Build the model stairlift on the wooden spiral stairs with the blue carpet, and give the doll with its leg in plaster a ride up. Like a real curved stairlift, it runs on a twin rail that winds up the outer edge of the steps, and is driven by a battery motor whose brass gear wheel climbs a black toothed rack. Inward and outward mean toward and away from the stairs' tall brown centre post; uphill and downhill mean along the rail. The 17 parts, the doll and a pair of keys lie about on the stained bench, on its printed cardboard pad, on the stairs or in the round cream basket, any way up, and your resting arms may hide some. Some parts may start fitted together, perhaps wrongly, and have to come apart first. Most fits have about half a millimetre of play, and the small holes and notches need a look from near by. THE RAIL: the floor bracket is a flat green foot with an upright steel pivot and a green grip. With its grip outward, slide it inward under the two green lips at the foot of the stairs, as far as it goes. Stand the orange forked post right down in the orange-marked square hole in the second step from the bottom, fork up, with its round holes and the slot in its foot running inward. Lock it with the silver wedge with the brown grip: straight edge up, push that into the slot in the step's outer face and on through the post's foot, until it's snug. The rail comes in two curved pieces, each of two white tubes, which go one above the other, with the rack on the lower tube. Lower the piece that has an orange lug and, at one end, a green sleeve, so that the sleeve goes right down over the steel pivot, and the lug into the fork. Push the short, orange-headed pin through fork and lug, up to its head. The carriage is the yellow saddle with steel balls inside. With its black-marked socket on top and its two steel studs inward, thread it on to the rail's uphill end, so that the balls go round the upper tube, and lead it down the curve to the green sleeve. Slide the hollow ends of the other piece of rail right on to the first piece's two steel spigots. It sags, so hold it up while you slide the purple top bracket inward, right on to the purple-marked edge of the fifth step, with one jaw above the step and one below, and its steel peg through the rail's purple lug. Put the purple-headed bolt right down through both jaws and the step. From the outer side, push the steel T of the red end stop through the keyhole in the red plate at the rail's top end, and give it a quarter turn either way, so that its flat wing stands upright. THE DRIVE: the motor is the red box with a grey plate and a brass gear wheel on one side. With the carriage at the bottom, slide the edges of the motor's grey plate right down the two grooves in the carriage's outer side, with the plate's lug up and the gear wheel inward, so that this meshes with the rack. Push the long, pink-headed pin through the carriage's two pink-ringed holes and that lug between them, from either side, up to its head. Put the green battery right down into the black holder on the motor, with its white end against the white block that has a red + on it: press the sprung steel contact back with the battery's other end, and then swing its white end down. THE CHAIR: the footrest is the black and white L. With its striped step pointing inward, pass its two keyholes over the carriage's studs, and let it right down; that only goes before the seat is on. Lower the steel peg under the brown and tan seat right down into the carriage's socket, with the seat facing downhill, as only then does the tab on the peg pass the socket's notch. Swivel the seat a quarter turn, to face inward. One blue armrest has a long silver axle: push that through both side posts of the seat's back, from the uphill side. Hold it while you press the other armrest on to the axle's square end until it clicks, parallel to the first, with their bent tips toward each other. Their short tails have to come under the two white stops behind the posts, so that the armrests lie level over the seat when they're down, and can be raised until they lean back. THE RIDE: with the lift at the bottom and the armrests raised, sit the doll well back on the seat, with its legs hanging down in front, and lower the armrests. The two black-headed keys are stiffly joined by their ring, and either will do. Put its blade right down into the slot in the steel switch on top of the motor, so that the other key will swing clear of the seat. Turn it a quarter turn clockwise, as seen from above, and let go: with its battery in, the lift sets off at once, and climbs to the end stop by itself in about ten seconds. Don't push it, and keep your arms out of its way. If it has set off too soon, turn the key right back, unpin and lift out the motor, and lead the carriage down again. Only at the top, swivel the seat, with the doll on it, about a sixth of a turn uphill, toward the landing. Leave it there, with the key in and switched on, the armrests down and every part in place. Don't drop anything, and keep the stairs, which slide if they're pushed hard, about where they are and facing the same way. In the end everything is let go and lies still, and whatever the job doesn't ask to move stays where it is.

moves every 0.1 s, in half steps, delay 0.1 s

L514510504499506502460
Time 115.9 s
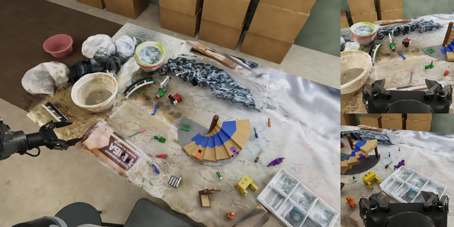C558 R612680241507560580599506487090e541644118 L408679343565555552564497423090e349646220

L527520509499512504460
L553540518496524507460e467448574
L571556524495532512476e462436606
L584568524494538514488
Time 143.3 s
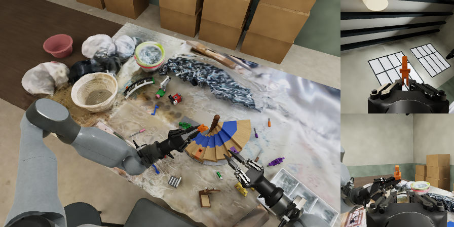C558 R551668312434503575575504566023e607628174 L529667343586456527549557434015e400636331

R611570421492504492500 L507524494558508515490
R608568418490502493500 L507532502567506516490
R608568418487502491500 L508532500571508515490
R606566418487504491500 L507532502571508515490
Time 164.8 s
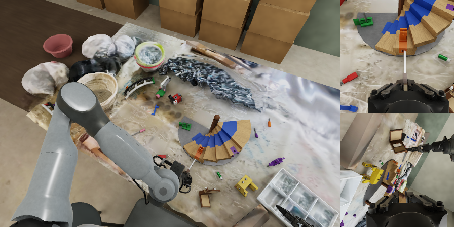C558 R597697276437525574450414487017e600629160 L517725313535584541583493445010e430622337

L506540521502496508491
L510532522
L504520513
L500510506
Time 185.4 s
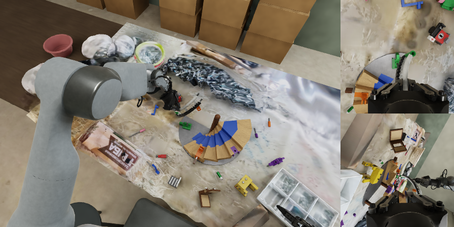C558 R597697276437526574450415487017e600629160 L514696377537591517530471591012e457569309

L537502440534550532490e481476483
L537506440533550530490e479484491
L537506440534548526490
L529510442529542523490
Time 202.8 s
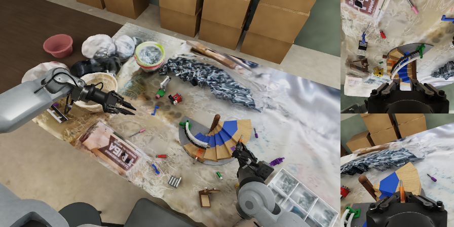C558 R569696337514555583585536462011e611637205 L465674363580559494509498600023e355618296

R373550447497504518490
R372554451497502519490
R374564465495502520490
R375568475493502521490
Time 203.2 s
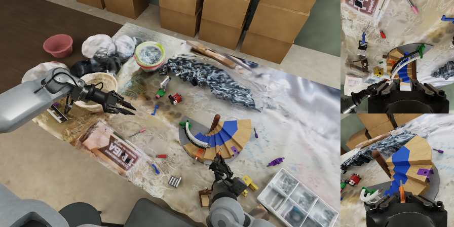C558 R545706327512557581576547456011e609645216 L465674363580559494509498600023e355618296

R390564492494500516490
R409556503495498512490
R444540514498500509490e470556533
R469528521e479548512
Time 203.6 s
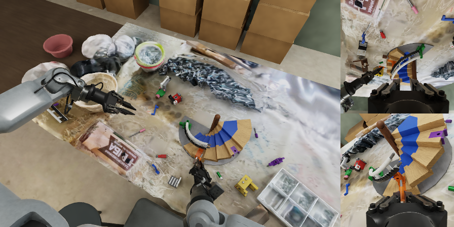C558 R529716327507560580572552454011e604654228 L465674363580559494509498600023e355618296

R495516526
R508504529
R510496520
R505496509e500506494
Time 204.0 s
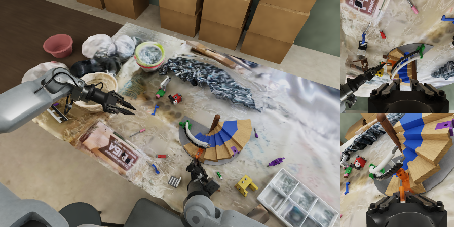C558 R528719331507560579571553454011e601659229 L465674363580559494509498600023e355618296

R501498504e500508494
hold
hold
hold
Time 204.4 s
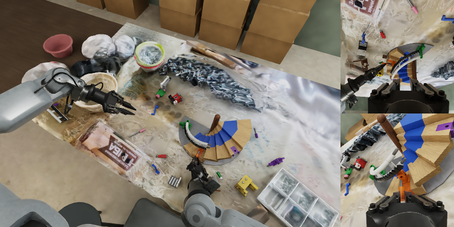C558 R528718332507560580571553454011e601660229 L465674363580559494509498600023e355618296

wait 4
R502500501
R504500501
R507500504
R506500507
R507500509e498512492
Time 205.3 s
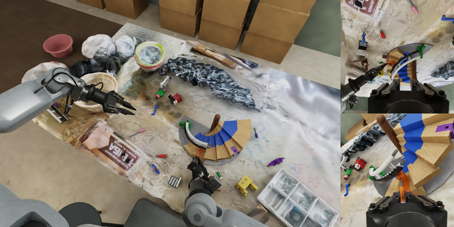C558 R529719332506560579571553454011e602660228 L465674363580559494509498600023e355618296

R505498509e497514490
R506500507
R506500507
R507500509
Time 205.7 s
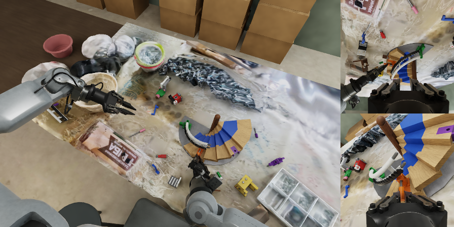C558 R530719334506560580571553454011e601662227 L465674363580559494509498600023e355618296

R505500509
R504500505
hold
hold
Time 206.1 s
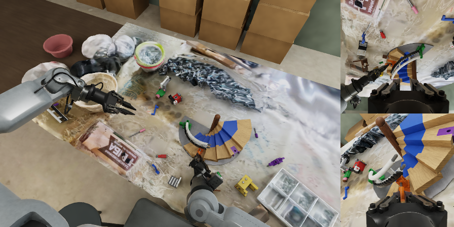C558 R531719335507560580571553454011e601662227 L465674363580559494509498600023e355618296

hold
R501500502498502501490
R502500506498506501490
R504500507497508503490
R504500507497506503490
R504500507496506501490
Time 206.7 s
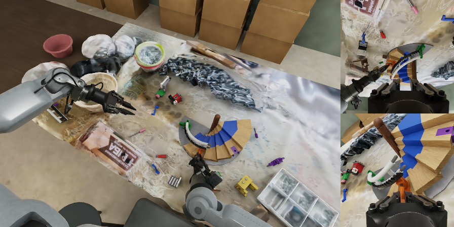C558 R531718336509562578568553450011e600662229 L465674363580559494509498600023e355618296

R506500507496508501490
R507500509497508503490e490514509
R507502510497508503490e491516505
R509502510
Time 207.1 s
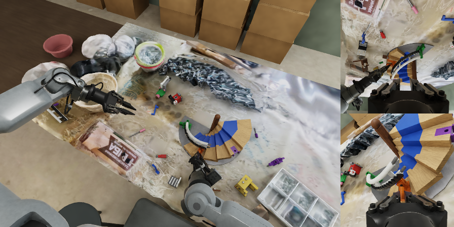C558 R531718337510564576566553447011e599663231 L465674363580559494509498600023e355618296

R508502506
R509502502
R509502502
R509502502
R509502502
R509502502
R509502502
R509502502
R509502502
R509502502
R509502502
R509502502
R506502500499500498490
R503502497499496498490
R500502494
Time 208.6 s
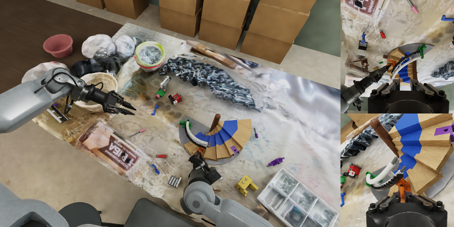C558 R531718337511564576565553446011e599664231 L465674363580559494509498600023e355618296

R498502492502496499490
R496502493
R498502494
R496502495
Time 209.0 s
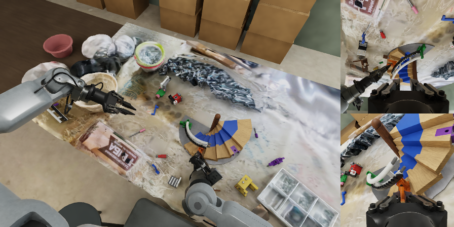C558 R532718337509563577566554448011e599664230 L465674363580559494509498600023e355618296

R496502495
R496502495
R496502495
R496502495
R496502495
R497502497
R497502497
R497502497
R497502497
R497502497
R497502497
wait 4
R498502501
R501502502499498498490
R501502502501498498490
R503502503
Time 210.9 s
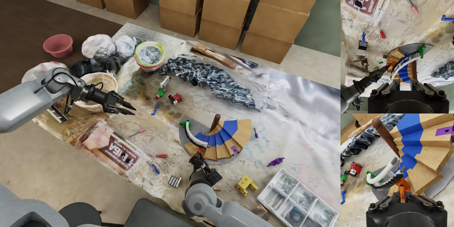C558 R532718337509563577567553448011e599664229 L465674363580559494509498600023e355618296

R504500505504498499490
R506500507
R506502507503498497490
R507500509
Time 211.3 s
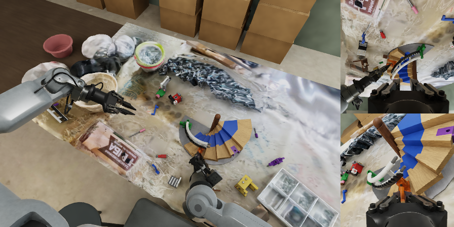C558 R531719337509562578568553450011e600664229 L465674363580559494509498600023e355618296

R507500509503500497490
R509500510
R507500510504500499490
R509500510e500508492
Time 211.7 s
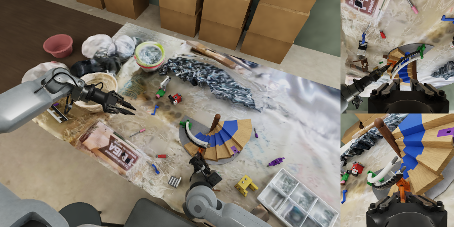C558 R532719337509561579569553451011e600664228 L465674363580559494509498600023e355618296

R507500509
R506500507
R506500507
R506500507
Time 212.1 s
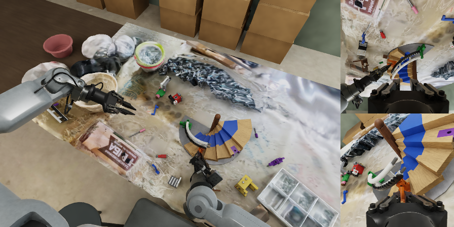C558 R532719337509560579569554452011e600665228 L465674363580559494509498600023e355618296

R506500507
R506500507
R506500507
R505500505
R503500503
hold
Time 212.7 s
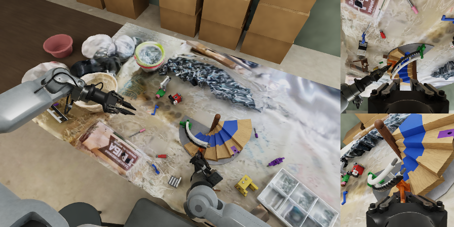C558 R533719338509560580569554452011e600665228 L465674363580559494509498600023e355618296

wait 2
R502500499503500497490
R502498499507500494490
R501498498507502494490
R501496498507502496490
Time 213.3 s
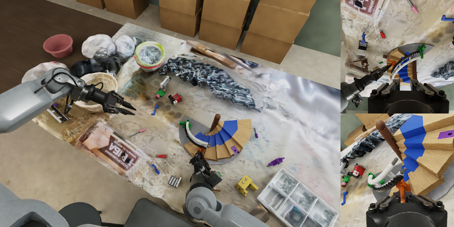C558 R533719338510558581571553453011e599665228 L465674363580559494509498600023e355618296

R501496498509502495490
R501496498509502495490
R499494498509502495490e491524490
R499494498509502495490e488528489
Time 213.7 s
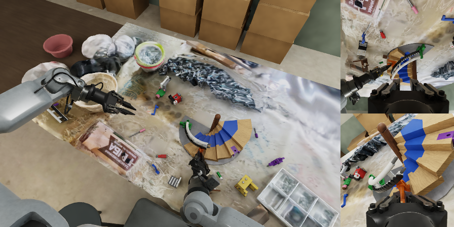C558 R533719337513553584572553455012e598667227 L465674363580559494509498600023e355618296

R499494498507504496490
R498492499507504496490
R498492499510502497490
R496492499510500497490e489526482
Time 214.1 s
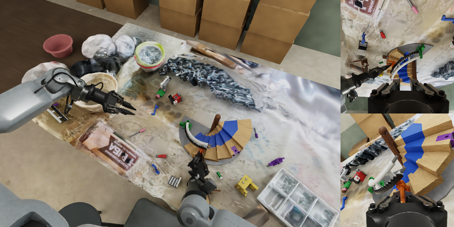C558 R533719337517548586573553456012e596671226 L465674363580559494509498600023e355618296

R496492499509500495490e488530479
R495490497510502497490
R495490497510502497490
R494490500509502495490
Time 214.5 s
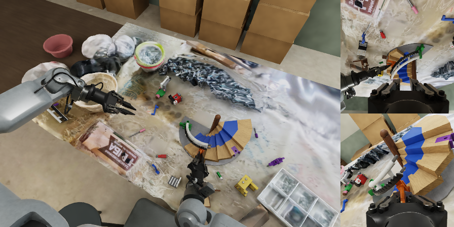C558 R533719336520542588574552458011e594676223 L465674363580559494509498600023e355618296

R494488500509500495490e484528482
R494488500512500497490e482532474
R494488500512502499490
R492488500510502497490
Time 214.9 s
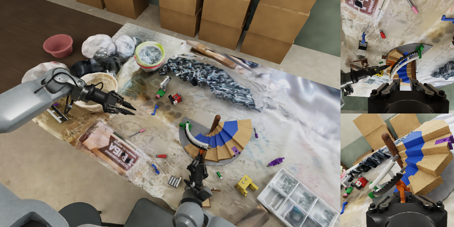C558 R533719335523537590576552460011e592680221 L465674363580559494509498600023e355618296

R492488500510500497490
R492486500512500497490e482528474
R492486500511500495490e477534469
R490486501510500497490
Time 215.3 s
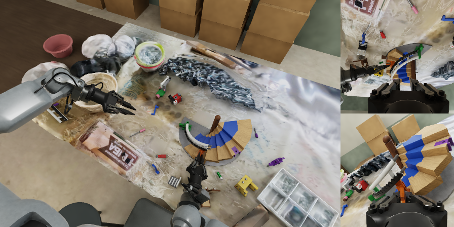C558 R533719335526531592577551461011e589684218 L465674363580559494509498600023e355618296

R490486501510500497490
R490484501510500497490
R490484503508498500490e486518481
R491486505506498500490e489514482
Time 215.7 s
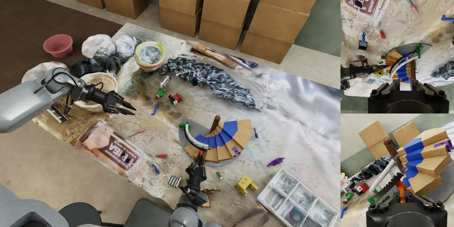C558 R533719334528527592578550462011e587688216 L465674363580559494509498600023e355618296

R490486503
R491486505
R491486505
R491486505
